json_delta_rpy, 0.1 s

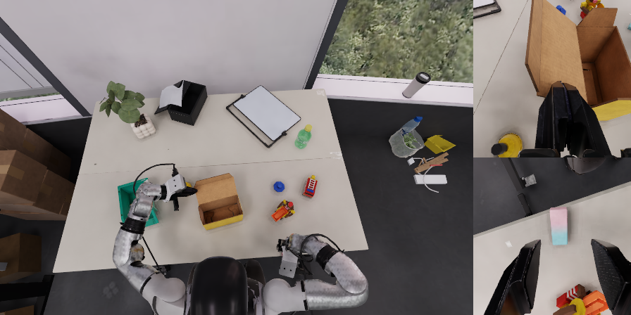R 136 -214 62, -3 0 -100, 27 96 -1, 44. L 333 115 173, 18 -79 -59, -97 -24 2, 0. Camera 69 -32 1002, 43 -1 -90, -2 -100 0

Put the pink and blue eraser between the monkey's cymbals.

{"right": {"grip": 0.53}}
